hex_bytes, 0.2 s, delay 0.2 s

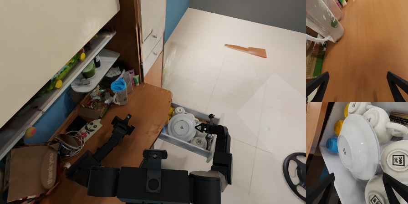R 344 1220 608, -69 62 38, 72 67 21, 82. L -190 1102 596, 7 63 78, 84 39 -38, 99. Camera 1199, 0 82 57, 100 0 0

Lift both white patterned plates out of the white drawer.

7E082B8147F97ED8062CE800800800800800800020
